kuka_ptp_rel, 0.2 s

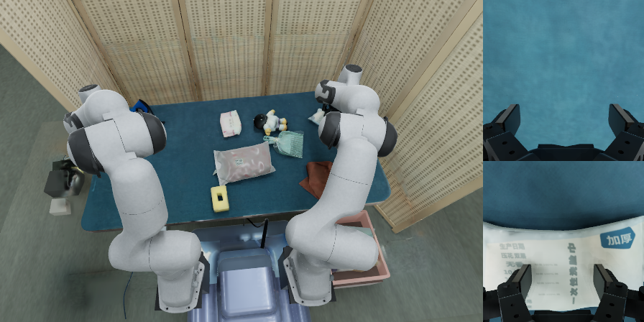R joints -21 51 2 -78 -2 129 -19, 692 -494 43, 0 0 -100, -70 -71 0, 60. L joints -2 27 32 -112 -10 120 -18, 484 524 126, -24 -4 -97, 14 -99 0, 85. Camera -171 0 1114, 51 -1 -86, -4 -100 -2

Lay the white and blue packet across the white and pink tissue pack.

R: PTP_REL {A1 2.05, A2 -2.11, A3 -1.00, A4 -1.46, A5 -2.89, A6 0.03, A7 0.19}
R: GRIP(34.9)
L: GRIP(85.0)
